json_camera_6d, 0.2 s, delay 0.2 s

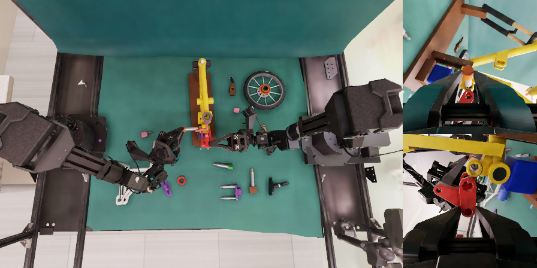R 36 35 689, -100 7 -3, -2 7 100, 19. L -70 -9 695, 44 -77 46, -1 -51 -86, 15. Camera 793, 2 -22 -97
{"right": {"position": [0.036, 0.035, 0.689], "rotation": [-0.076, -0.995, 0.068, -0.020, 0.070, 0.997], "gripper": 0.019}, "left": {"position": [-0.070, -0.009, 0.695], "rotation": [-0.899, -0.373, 0.230, -0.007, -0.512, -0.859], "gripper": 0.015}}

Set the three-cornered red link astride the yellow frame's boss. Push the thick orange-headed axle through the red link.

{"right": {"position": [0.035, 0.026, 0.693], "rotation": [-0.072, -0.995, 0.069, -0.025, 0.071, 0.997], "gripper": 0.000}, "left": {"position": [-0.070, -0.009, 0.695], "rotation": [-0.899, -0.373, 0.230, -0.007, -0.513, -0.858], "gripper": 0.000}}
